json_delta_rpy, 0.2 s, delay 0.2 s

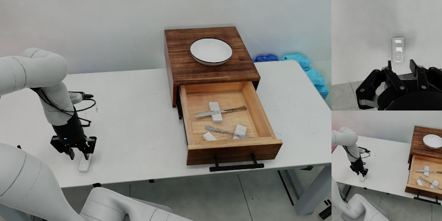R 196 358 71, 0 0 -100, 32 -95 0, 46. Camera -194 -88 858, 64 23 -73, 35 -94 0

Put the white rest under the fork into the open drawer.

{"arm": {"position": {"x": 8.0, "y": 3.2, "z": -22.6}, "grip": 0.53}}
